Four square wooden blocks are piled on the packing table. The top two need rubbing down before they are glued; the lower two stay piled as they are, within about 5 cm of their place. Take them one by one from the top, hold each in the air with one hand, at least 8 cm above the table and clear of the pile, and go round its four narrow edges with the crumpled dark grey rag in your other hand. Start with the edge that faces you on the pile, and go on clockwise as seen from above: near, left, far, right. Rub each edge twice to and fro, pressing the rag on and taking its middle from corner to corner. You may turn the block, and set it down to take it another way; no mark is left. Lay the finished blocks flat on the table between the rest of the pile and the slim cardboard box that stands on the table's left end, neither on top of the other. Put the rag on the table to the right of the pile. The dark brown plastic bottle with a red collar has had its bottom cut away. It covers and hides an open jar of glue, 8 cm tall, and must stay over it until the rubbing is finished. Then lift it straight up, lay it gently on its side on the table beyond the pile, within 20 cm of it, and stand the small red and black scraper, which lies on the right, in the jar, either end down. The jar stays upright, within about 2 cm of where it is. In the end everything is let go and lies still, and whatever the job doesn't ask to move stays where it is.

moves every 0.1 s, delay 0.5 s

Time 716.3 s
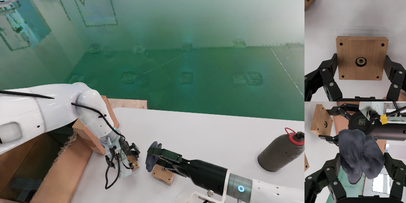C549 R482638303413521544481402510073e582591213 L451674310502600498410502457079e419546277

L512470493496483496490
L512470492496483497490
L514469491495483497490
L515468490495484497490
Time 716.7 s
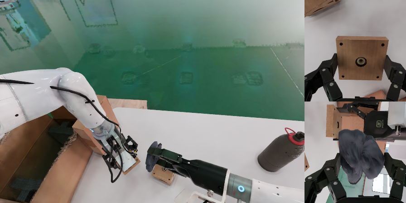C549 R482638303413521544481402510073e582591213 L454663308509599495425503434079e415540277

L509481495497491498490
L503493499
hold
hold
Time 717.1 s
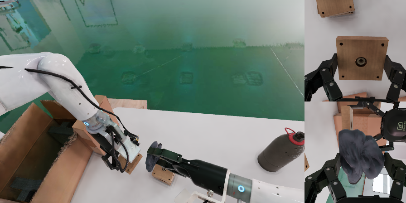C549 R482638303413521544481402510073e582591213 L459652304516598491445501416079e412534276

hold
hold
hold
hold
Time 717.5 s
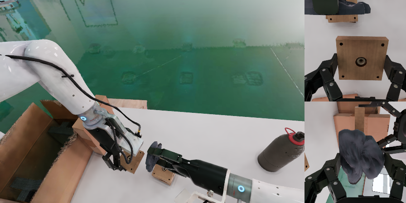C549 R482638303413521544481402510073e581591213 L462645302519598490455499411079e411531275

R487503507
R473507513
R475504509
R485502504
R491503505
R490501500
R492499495
R489499483 L502500499
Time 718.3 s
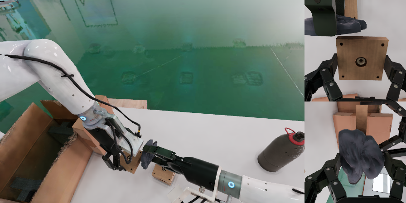C549 R476640307413522544481402510073e578592216 L462645302519598490455499411079e411531275

R485499472 L503500500
R480500464 L504500500
R480500464 L504500500
R483500470 L503500500
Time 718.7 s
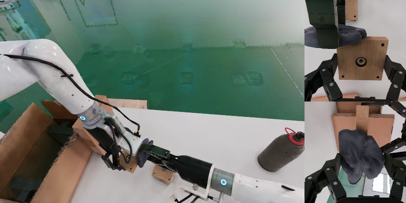C549 R473641308413522545480402509073e575593216 L461645302518598490455499411079e411531275

R484500470 L503500501
R483500468 L502500501
R493500490
R506500517
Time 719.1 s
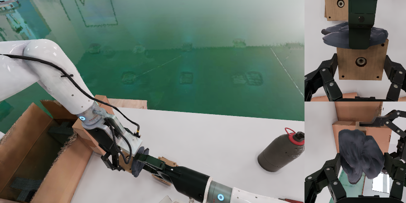C549 R469640299414522545480402509073e578595208 L461645302518598490455499411079e411531275

R507499520
R508497523 L499500496
R509496527 L498500496
R514496537 L498500495
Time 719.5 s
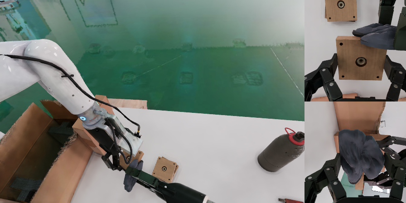C549 R464641289413522545480402509073e580597201 L461645302519598490455499411079e411531275

R507495523 L498500495
R506495523 L498500495
R510496529 L498500495
R507495524 L499500494
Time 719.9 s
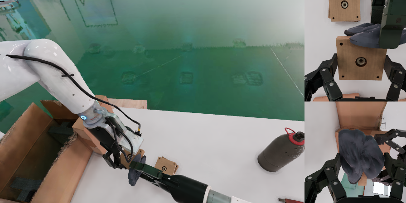C549 R468642296413523543480403510073e579595207 L462645303519598491455500411079e411531275

R492494495 L498500495
R482495474 L498500495
R485495478 L499501498
R484498475 L501500500
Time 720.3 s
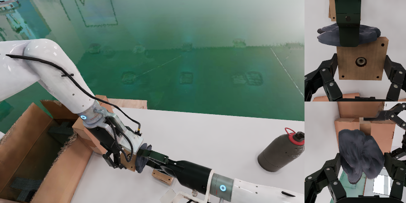C549 R473642306413523544480403510073e576593215 L462645304519598491455501411079e411531275

R481499468 Le500495500
R476500460 Le500495500
R485500474 L502499503
R485499474 L503499503
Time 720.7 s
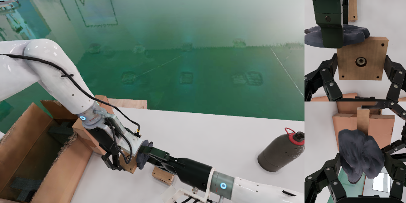C549 R473641306414522545480402510073e576594214 L461645302518598490455499411079e411531275

R482499468 L502499503
R483500472 L501499502
R498500501
R508499522
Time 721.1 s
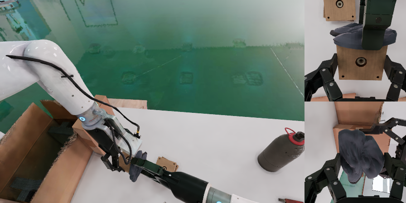C549 R467641296414522545480402509073e579596205 L461646301518598489455498411079e411530275

R506498519
R508497523 L499501495
R510497528 L498501495
R515496538 L499501495
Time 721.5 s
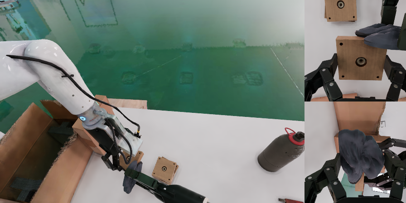C549 R464641288413522545480402510073e580597200 L461645302519598490455499411079e411530275

R506495522 L499501495
R506495523 L498501495
R509496529 L498501496
R507494525 L499501496
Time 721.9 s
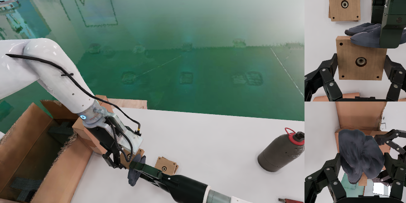C549 R468642296413523543480403510073e579595207 L462645304519598491455501411079e411529275

R503492501 L491512502499493503490
R505491487 L483522508499485505490
R516492483 L478528514500483507490
R525496485 L475528517501483508490
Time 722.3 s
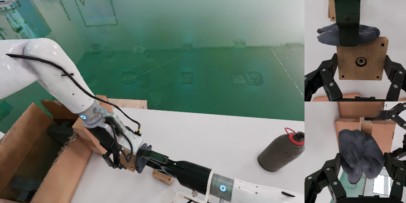C549 R473642306413523544479403510073e576593215 L462645303519598491455500411079e411530275

R516497492 L478527515501483507490
R503498497 L479526513502483507490
R498498499 L480526512502483507490
R498499499 L482526511502483507490
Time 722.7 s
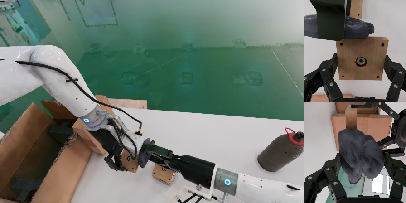C549 R476639307413521544481402509073e577592217 L460650304517598491468497405079e412532276

R498499499 L483525511502483507490
L485524509502484507490
Re502497503 L487527508503484506490
Re502497503 L489529507503487505490
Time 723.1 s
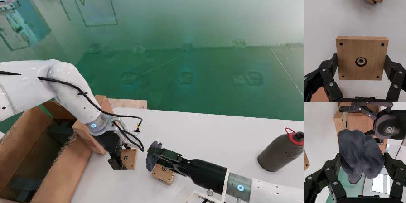C549 R482639304413522544480402509073e582591213 L454660308511599495494495400079e414536277

L489520505502493504490
R502500501 L491515505502498503490
L492516506
L491512505
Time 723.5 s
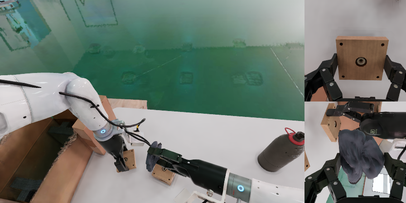C549 R481639304413522544481402510073e582591213 L451670310504600498521497402079e418540278

L491506505
L492505506
L492504505501500501517
L492502505501500501517
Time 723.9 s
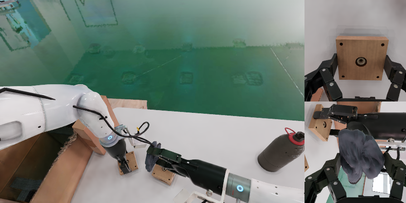C549 R481638304413521544481402510073e582591213 L450678311502600500530499405079e421544278

L492501505501500501514
L492501505501500502505
L492501505
L492500504
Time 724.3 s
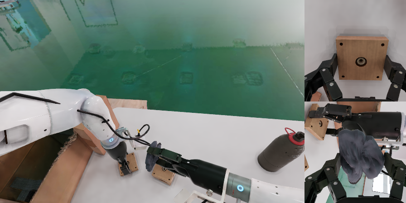C549 R481638304413521544481402510073e582590213 L450681311501600500530499405079e422546278

L493500502
L497496501500501501500
L500492501
L502491500500502500500
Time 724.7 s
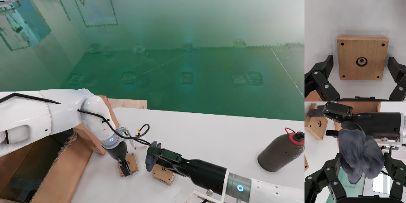C549 R481638304413522544481402510073e582590213 L450681311501600500530499405094e422547278

L502492499
L501493500500501500500
L501493501500502500500
L501493500
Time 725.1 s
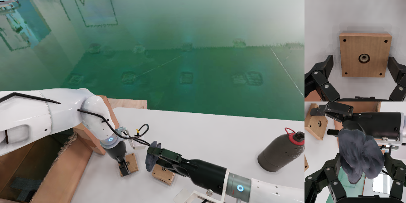C549 R481638304413522544481402510073e582590213 L449680311500600500530500404094e422546278

L501495500500522500500
L500497501500544500500
L499499501500548501500
L499500500500547501500
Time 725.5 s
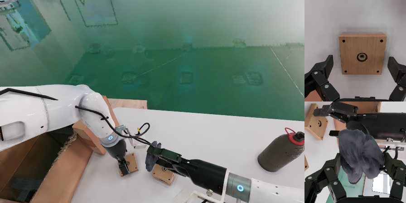C549 R481638304413522544481402510073e582590213 L450678311500600500527500404094e422544279

L500500499500549500500e495507498
L500500500500549500500e495507497
L498501499500548500500
L499501499500547500500
